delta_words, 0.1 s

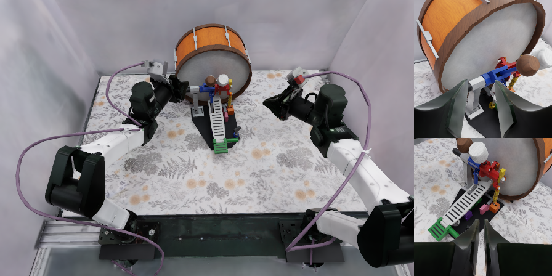R 183 587 484, -71 15 68, 69 0 72, 5. L -104 596 583, 45 0 89, 88 -18 -44, 36. Camera 853, -2 86 51, 100 2 0

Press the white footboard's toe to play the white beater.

R right 8 up 12 away 3 tipaway 2 cw 4 tipleft 3 open 1 L left 2 up 14 near 16 tipaway 5 cw 12 tipleft 2 open 1
